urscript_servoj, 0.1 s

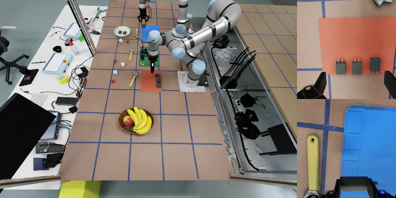R joints 63 -79 115 -120 -81 55, 492 -420 89, -4 19 -98, -99 -14 2, 45. L joints -68 -77 -122 -72 90 22, 394 393 201, 0 0 -100, 1 -100 0, 89. Camera 438 1133 1019, -2 -48 -88, -100 -1 3
servoj([1.1082, -1.3864, 2.0108, -2.0907, -1.4097, 0.9665]) # right
rq_move(127) # right
servoj([-1.1794, -1.3445, -2.1235, -1.2571, 1.5788, 0.3839]) # left
rq_move(0) # left

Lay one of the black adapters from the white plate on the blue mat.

servoj([0.7446, -1.4326, 2.1230, -1.7209, -1.1483, 0.5732]) # right
rq_move(164) # right
rq_move(1) # left
